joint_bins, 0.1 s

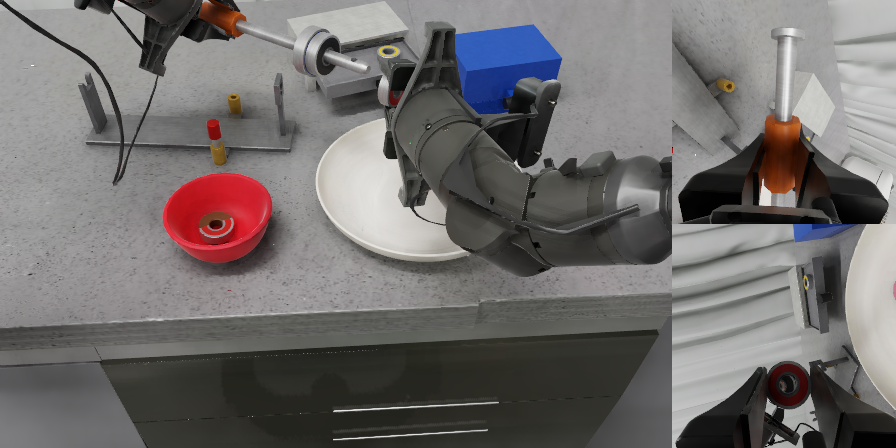R joints 45 80 -36 55 -41 58, 356 -106 148, 96 20 -18, -20 10 -97, 35. L joints -18 111 -106 -20 46 -62, 501 71 148, 57 -43 -70, 56 -43 71, 24. Camera -133 -34 480, 69 -1 -72, -4 -100 -2

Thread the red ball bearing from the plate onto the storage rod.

127 128 128 128 129 128 0 128 128 128 128 128 128 0
